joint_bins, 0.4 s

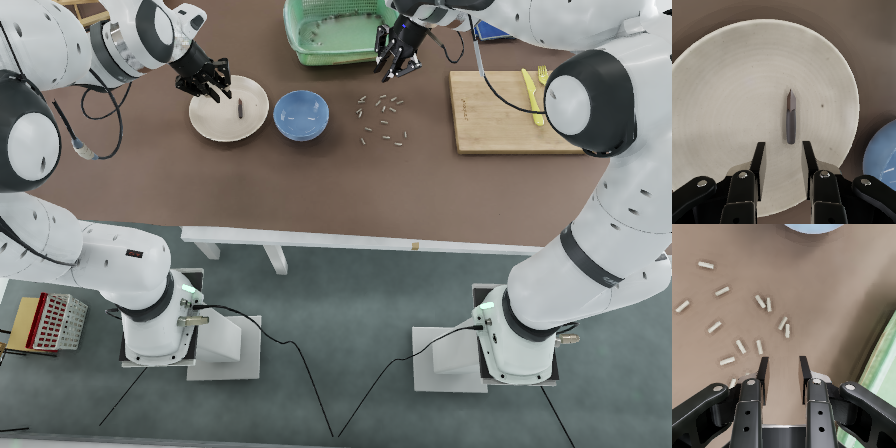R joints 14 17 9 -110 27 126 -124, 531 -86 81, -15 38 -91, 76 64 14, 28. L joints -9 -10 -2 -144 -29 136 3, 452 295 73, 3 -34 -94, 16 -93 34, 30. Camera -199 -11 923, 37 2 -93, 5 -100 0

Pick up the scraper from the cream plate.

127 131 131 127 133 132 102 59 128 127 128 127 128 128 128 88
